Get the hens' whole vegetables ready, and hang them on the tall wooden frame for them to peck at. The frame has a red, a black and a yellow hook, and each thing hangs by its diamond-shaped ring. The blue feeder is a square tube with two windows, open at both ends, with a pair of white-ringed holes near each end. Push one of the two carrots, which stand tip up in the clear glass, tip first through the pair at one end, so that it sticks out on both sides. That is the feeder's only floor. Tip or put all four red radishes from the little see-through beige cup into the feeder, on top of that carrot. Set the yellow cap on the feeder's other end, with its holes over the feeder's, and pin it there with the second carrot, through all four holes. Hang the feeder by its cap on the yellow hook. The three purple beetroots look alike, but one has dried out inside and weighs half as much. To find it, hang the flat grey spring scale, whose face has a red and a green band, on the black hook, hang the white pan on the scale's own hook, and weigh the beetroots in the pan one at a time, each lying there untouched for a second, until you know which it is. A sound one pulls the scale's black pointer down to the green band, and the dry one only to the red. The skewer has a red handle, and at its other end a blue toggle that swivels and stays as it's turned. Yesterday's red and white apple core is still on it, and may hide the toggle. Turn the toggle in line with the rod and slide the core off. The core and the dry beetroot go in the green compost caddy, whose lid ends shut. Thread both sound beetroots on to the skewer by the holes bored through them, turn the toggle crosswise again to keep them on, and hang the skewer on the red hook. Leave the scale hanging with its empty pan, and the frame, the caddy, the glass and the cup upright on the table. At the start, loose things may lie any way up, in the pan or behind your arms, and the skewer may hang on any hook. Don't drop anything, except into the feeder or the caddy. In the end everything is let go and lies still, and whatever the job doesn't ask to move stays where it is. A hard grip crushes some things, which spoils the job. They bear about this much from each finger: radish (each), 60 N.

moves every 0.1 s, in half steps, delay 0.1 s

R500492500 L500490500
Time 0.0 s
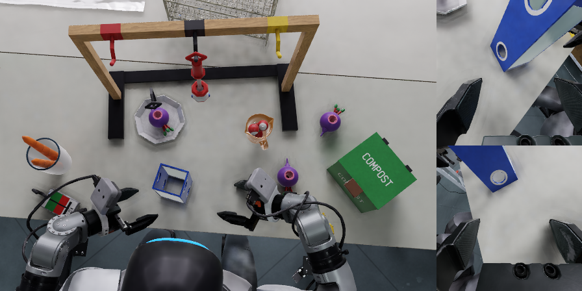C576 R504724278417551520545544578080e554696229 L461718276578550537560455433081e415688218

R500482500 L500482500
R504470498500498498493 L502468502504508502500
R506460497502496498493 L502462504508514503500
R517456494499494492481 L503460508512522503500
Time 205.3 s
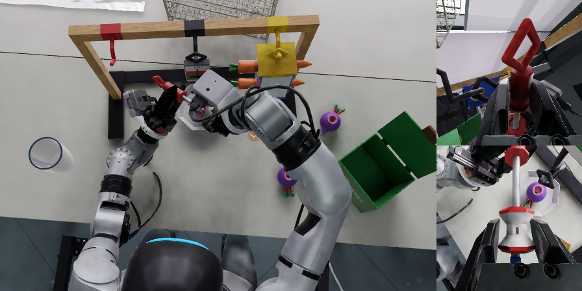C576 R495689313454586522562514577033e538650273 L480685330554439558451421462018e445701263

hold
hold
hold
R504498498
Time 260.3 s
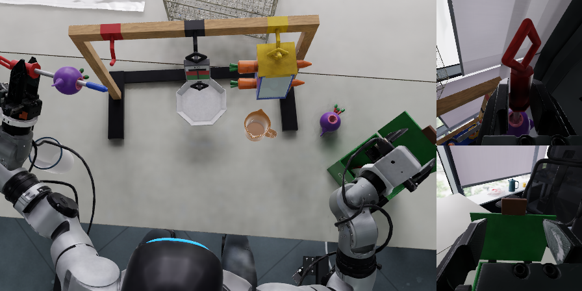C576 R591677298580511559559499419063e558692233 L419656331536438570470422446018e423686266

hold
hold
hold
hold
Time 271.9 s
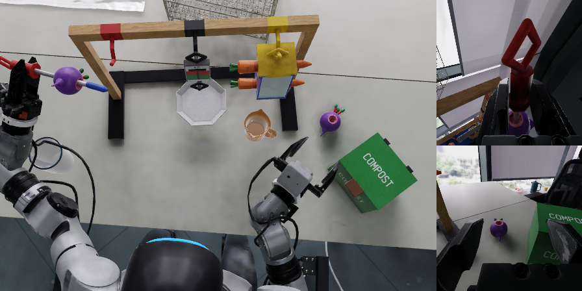C576 R552699302568508573573494432072e535707228 L419656331536438570470422446018e423686266

R504548554474506523500
R510558555473510527500
R506546544480508522500e471492553
R511550527482510522500e476492539
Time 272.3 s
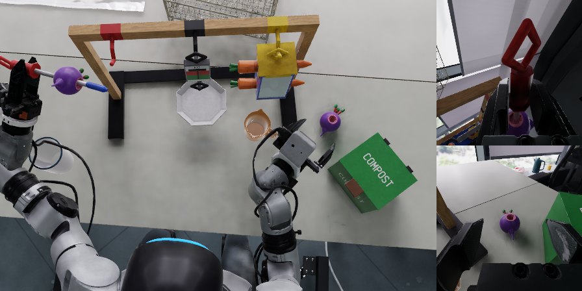C576 R552705312569524569572495430072e531707240 L419656331536438570470422446018e423686266

R514546521484510522500
R515540525486510520500
R502530518491504515500
R499526514493502513500
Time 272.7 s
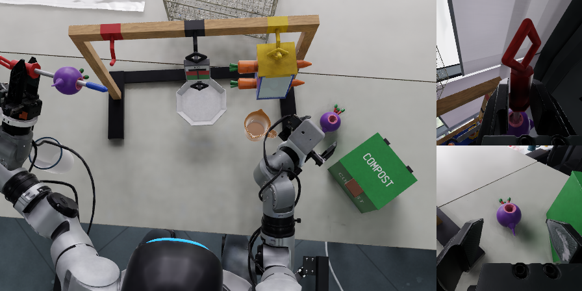C576 R556713315570540559566495425072e528706247 L419656331536438570470422446018e423686266

R497520514497502512500
R498518516497502512500
R496516517497502512500
R495514515497502510500
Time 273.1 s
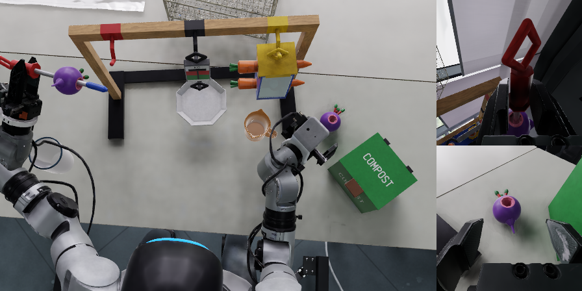C576 R558718316570547554563496422072e527705249 L419656331536438570470422446018e423686266

R491508513499500508500
R491508513501500508500
R491508515501500508500
R491508515501500508500
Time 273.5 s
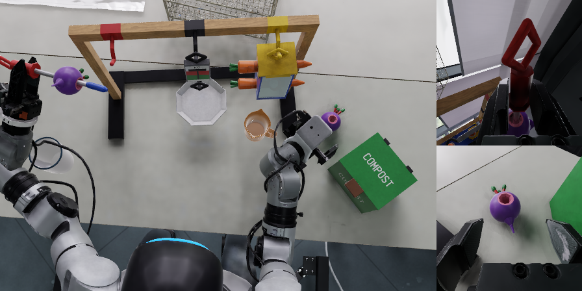C576 R559720316570551551561497421072e527704250 L419656331536438570470422446018e423686266

R489502513501498506500
R487498513502496504500
R485494514502494504500
R485494514502494504500
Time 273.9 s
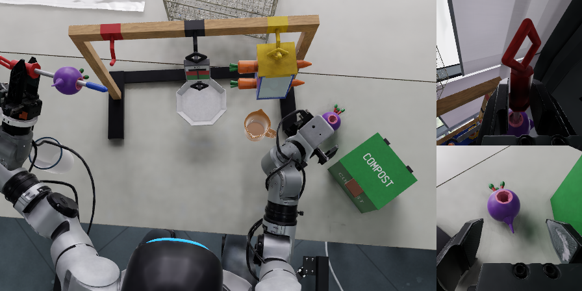C576 R560722316569553549559497420072e527704251 L419656331536438570470422446018e423686266

R487494513502496502500
R487490513504496502500
R489494509
R492498505
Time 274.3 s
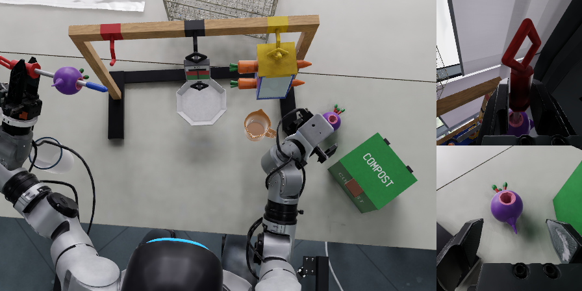C576 R559721317568553550560498420072e527704251 L419656331536438570470422446018e423686266

R494498505
R496498502
hold
hold
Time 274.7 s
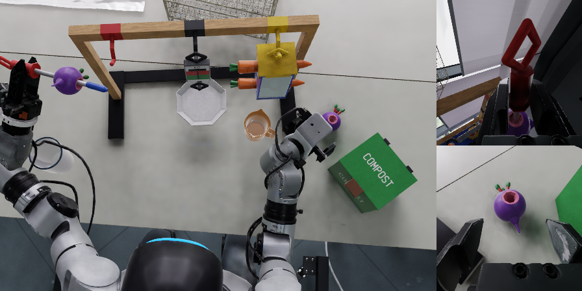C576 R558721318568553551561499421072e527704251 L419656331536438570470422446018e423686266

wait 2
R504502504
R507504509
R514512515
R520518518
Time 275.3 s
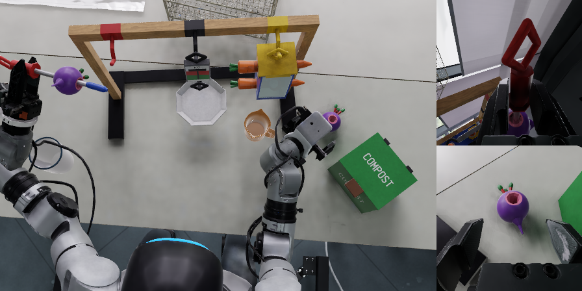C576 R558721319567553552562500421072e527703252 L419656331536438570470422446018e423686266

R526520517
R528520515
R527518511
R521512506
